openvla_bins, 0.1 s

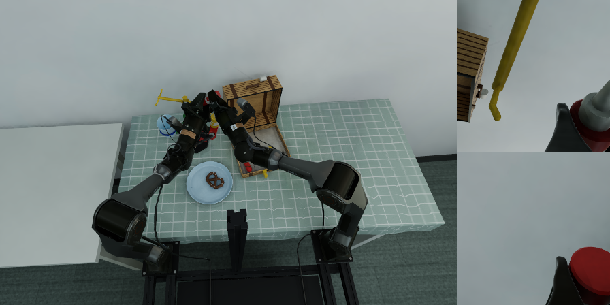R -43 -177 831, -42 -83 37, 37 21 90, 34. L -79 -168 843, 31 -89 35, -38 -45 -81, 34. Camera 981, -2 -50 -87

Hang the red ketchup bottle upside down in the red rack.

128 128 128 128 128 128 0 128 128 128 128 128 128 128
